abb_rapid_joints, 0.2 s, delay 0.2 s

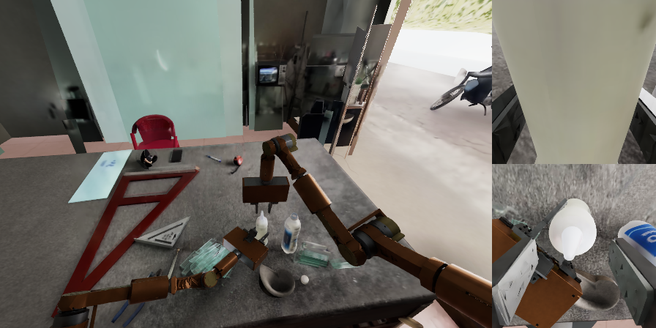R joints 164 -102 -95 -52 11 113 28, 640 -56 199, 5 1 -100, 6 -100 -1, 39. L joints 49 95 -22 -53 79 31 -125, 636 -56 71, 76 -63 -17, -64 -77 0, 43. Base. Camera 117 4 785, 82 1 -58, 1 -100 0
T_ROB_R: MoveAbsJ [164.4,-101.7,-95.3,-52.1,10.7,112.8,28.3], vmax, fine, tool0;
T_ROB_R: g_MoveTo 38.8;
T_ROB_L: MoveAbsJ [48.7,95.3,-21.6,-52.6,79.5,30.9,-125.2], vmax, fine, tool0;
T_ROB_L: g_MoveTo 43.4;
Set_base [0.0,0.0,0.0];

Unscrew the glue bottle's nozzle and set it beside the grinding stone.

T_ROB_R: MoveAbsJ [163.7,-101.9,-95.3,-46.6,11.4,109.4,27.3], vmax, fine, tool0;
T_ROB_R: g_MoveTo 9.6;
T_ROB_L: MoveAbsJ [48.7,95.3,-21.3,-52.0,80.2,31.0,-125.9], vmax, fine, tool0;
T_ROB_L: g_MoveTo 36.1;
